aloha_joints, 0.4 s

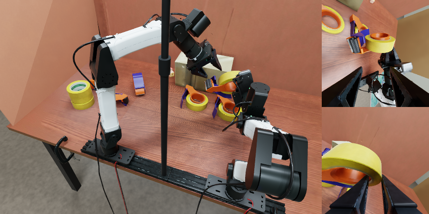R joints 7 56 21 31 -4 -27, 345 -209 255, 99 15 -6, 16 -88 45, 25. L joints -41 95 102 -57 18 -56, 290 -73 324, 27 -64 -72, 3 -74 67, 58. Camera -396 -123 733, 70 26 -67, 35 -94 0
[-0.720, 1.658, 1.786, -0.988, 0.307, -0.976, 0.57, 0.114, 0.971, 0.360, 0.545, -0.061, -0.472, 0.25]

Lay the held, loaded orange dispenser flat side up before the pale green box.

[-0.680, 1.639, 1.830, -1.090, 0.260, -0.952, 0.58, 0.104, 1.074, 0.635, 0.046, -0.054, -0.329, 0.00]
